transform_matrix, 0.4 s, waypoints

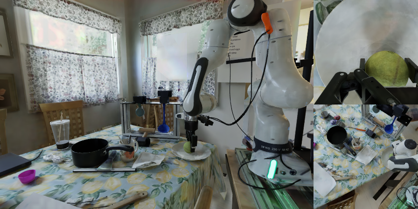R 329 -126 38, -1 0 -100, -36 93 0, 65. Camera 262 710 423, 30 -94 -16, -95 -30 -2
matrix: -0.931 -0.365 -0.005 0.329 -0.365 0.931 0.000 -0.126 0.005 0.002 -1.000 0.038; gripper: 0.065

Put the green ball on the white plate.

gripper: 0.088
